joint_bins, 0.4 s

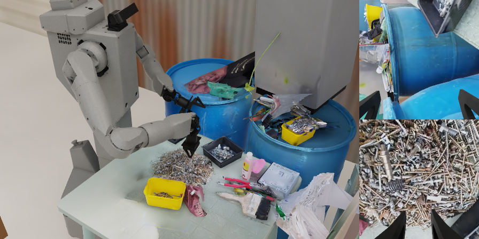R joints -59 -38 88 99 32 18 76, 492 -50 95, 0 1 -100, 11 99 1, 29. L joints -18 55 -28 -125 -46 44 5, 444 252 163, 93 0 -37, -37 1 -93, 89. Camera 949 -1442 1317, -29 77 -56, 94 35 0

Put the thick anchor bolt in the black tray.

132 117 132 133 135 135 121 86 128 128 128 128 128 128 128 252
